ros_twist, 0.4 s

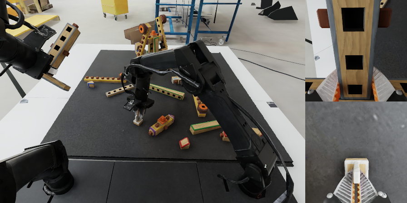R 300 74 34, -22 13 -97, 54 84 -1, 5. L 209 318 322, 72 3 -70, -32 -88 -36, 31. Camera -218 11 557, 77 0 -64, 1 -100 1

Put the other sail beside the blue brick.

right_twist: {linear: {x: 0.005, y: -0.001, z: 0.062}, angular: {x: 0.00, y: 0.00, z: -0.02}}
right_gripper: {position: 0.000}
left_twist: {linear: {x: 0.000, y: 0.000, z: 0.000}, angular: {x: 0.00, y: 0.00, z: 0.00}}
left_gripper: {position: 0.019}
